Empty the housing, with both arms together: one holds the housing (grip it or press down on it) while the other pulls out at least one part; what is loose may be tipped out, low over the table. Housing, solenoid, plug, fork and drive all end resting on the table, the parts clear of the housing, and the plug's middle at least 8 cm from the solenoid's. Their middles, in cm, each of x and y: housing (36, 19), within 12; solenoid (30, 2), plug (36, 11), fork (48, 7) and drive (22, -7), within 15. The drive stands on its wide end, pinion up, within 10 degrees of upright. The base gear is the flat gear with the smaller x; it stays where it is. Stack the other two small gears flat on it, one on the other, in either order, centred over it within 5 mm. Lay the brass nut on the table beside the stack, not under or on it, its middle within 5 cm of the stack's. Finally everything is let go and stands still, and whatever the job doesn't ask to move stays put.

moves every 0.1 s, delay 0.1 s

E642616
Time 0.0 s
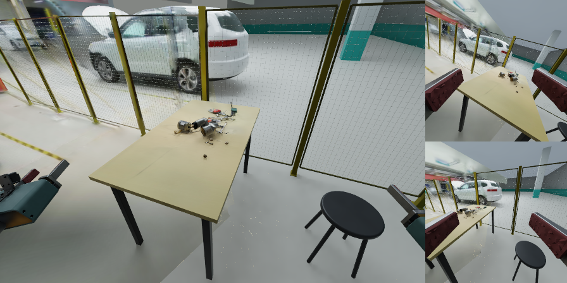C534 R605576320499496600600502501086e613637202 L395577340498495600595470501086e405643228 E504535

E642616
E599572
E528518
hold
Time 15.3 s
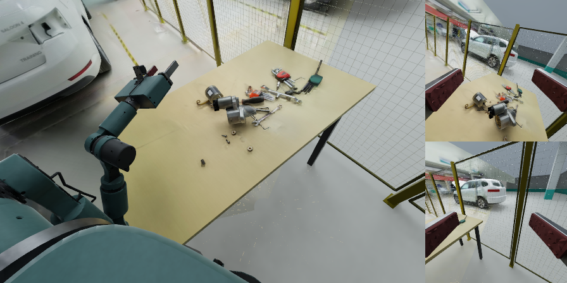C553 R630566262545496589589502455086e582627154 L453567378544495589585470456086e411633273 E529556

B519497513
B519497513
B518497513
B518497513
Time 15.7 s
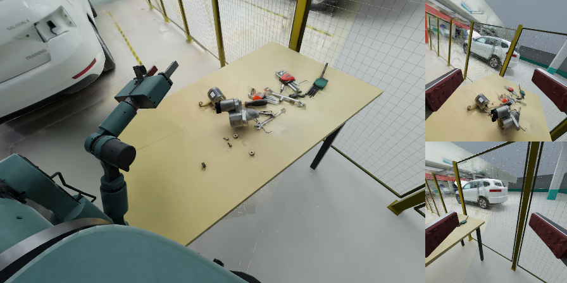C554 R631570257545496589589502455086e583631150 L454571373544495589585470456086e411636269 E529556

B518497513
B518497513
B519497513
B519497513
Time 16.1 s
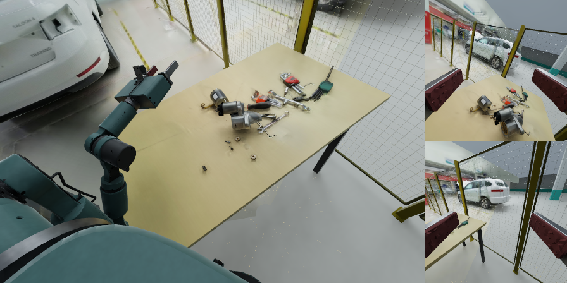C554 R632571261544496590590502456086e586632153 L453572374543495590586470458086e413637269 E529556

B519497513
B519497513
B518498513
B518498513
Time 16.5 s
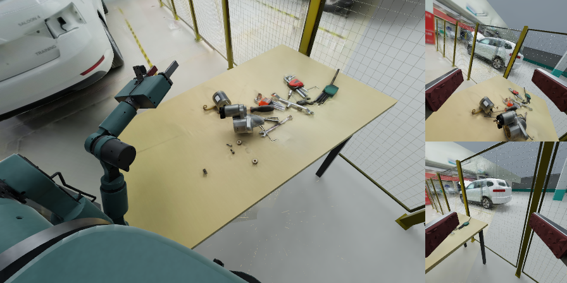C554 R631570260545496589589502455086e583631153 L454571376544495590585470456086e411636272 E529556

B518498513
B519498513
B519498513
B519498513
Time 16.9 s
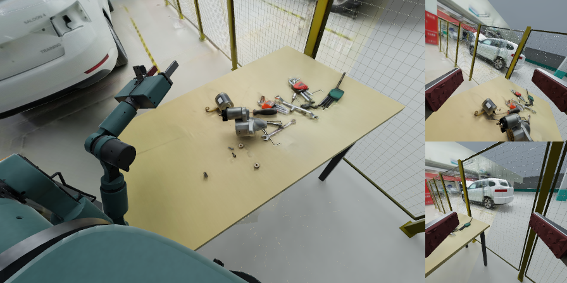C553 R630571262544496590590502456086e584632154 L452572376543495590585470457086e411638271 E529556

B519498513
B519498513
B519498513
B519498513
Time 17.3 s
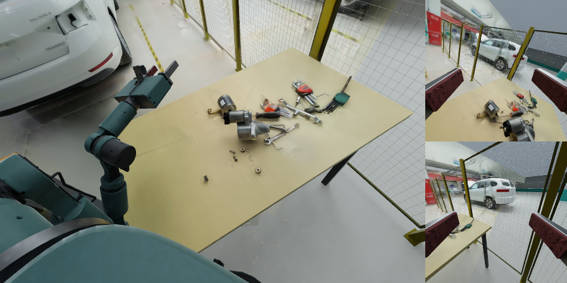C553 R629567264544496589590502456086e582628156 L451568378544495590585470457086e409633274 E529556

B519498513
B514499509
B509499505
hold
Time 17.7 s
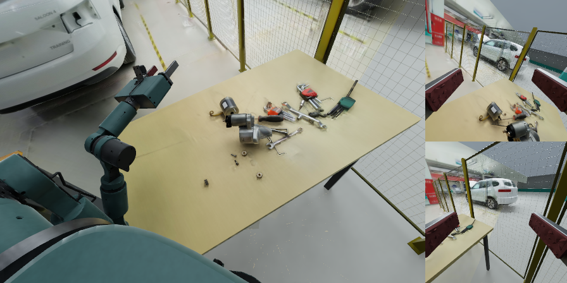C553 R631569261545496589590502455086e584630152 L454569375544495590585470457086e411635270 E529556

hold
hold
hold
R499502502e499500501
R497509509499499502500e498502505
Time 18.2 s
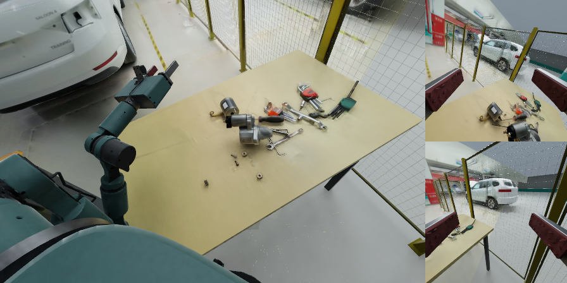C553 R631569260545496589589502455086e584630152 L454569375544495590585470457086e411635270 E529556

R494519519497498504500e497503511
R489527527496498506500e494504516
R484534535495497508500e491505520
R478540542494496509500e490505525
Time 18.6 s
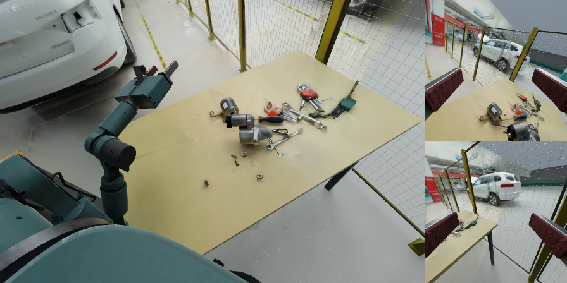C553 R628576268543502590590506457086e582631156 L454569375544495590585470457086e411635270 E529556

R470545549493495509500e488505529
R462547553492495509500e486504532
R455547555492494510500e485502535
R447546556491493509500e484500537
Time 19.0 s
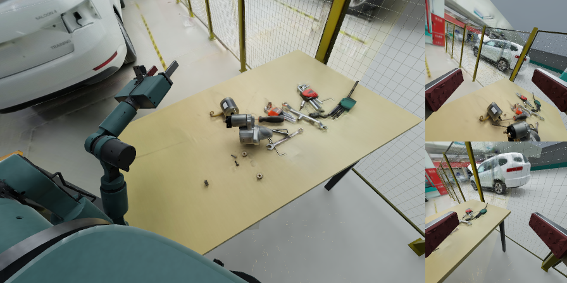C553 R614598291534519592592515463086e576633170 L454569375544495590585470457086e411635270 E529556

R440543555490493507500e483498540
R433539554490492506500e482495540
R428538551490492505500e482492540
R424532547490492503500e481489541
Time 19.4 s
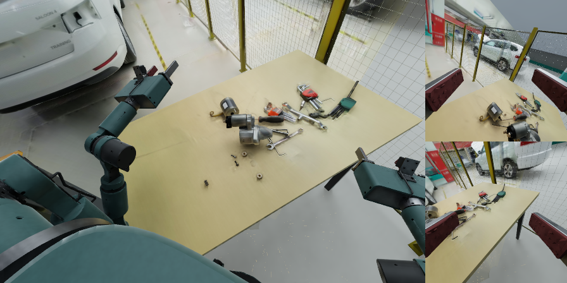C553 R586618315521536591593521471086e569631188 L454569375544495590585470457086e411635270 E529556

R424528541490492501500e480487539
R427522535491492499500e481484537
R430519529492493497500e480482535
R436514524493494496500e481481532
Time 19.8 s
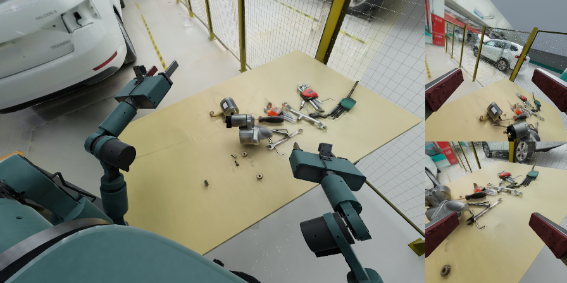C553 R554630332510550586596518479086e560625204 L454569375544495590585470457086e411635270 E528556

R443512519493495494500e481479530
R450508515495496493500e481478527
R457506512496497492500e483479523
R465504509496498492500e484479521
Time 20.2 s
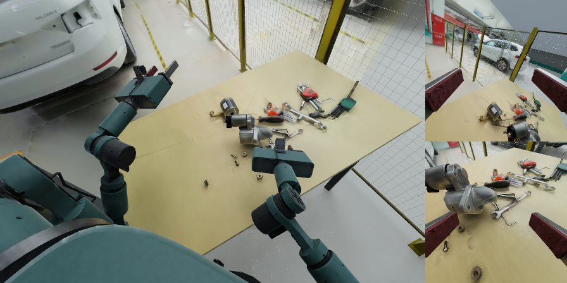C553 R533635339508556582598509484086e553618216 L454569375544495590585470457086e411635270 E528556

R473500507497499492500e485480517
R479499506499499492500e487483513
R484497505500499493500e489485510
R489497503499500495500e491488508
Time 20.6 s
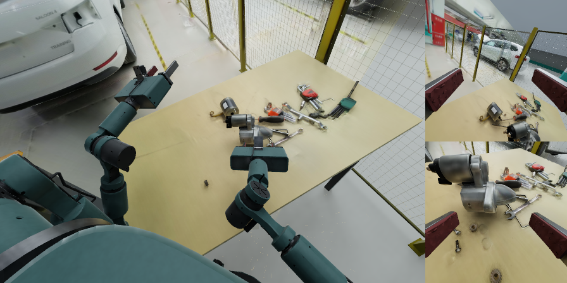C553 R520636342514559580599497486086e547609223 L454569375544495590585470457086e411635270 E528556

R493497502500500496500e493490506
R496498502e497495503
R499500501e499497502
hold
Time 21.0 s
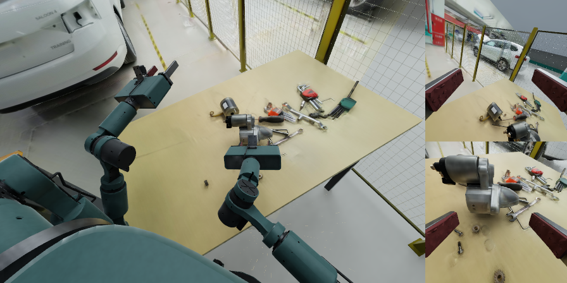C553 R517635343517558580599490486086e544606226 L454569375544495590585470457086e411635271 E528556

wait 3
L504502501500501501500e500500502
L515507502499504504500e501500507
L529513504498507508500e501499514
L541520506498510511500e501498520
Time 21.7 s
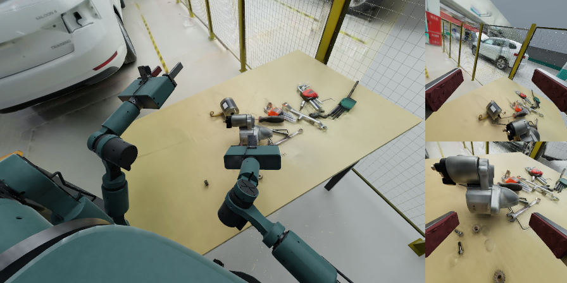C553 R517635344517558580599490486086e544606226 L457571375546497588585472455086e411635271 E528556

L550527506497513514500e502497525
L556533504497516517500e503495531
L558539503497518520500e503492535
L555544501496519522500e503490538
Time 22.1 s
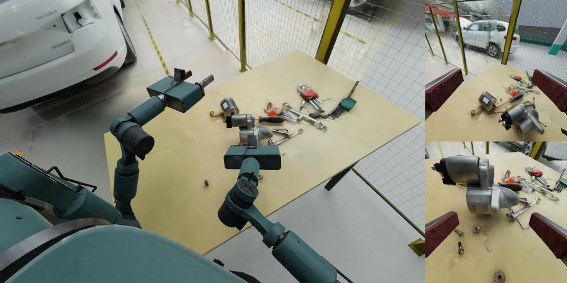C553 R517635344517558580599490486086e544606226 L481585377564515575577490437086e412633284 E529556

L550546500496520523500e503487542
L543547499496521524500e503484542
L534546498496522523500e502481542
L523546498496522522500e500479540
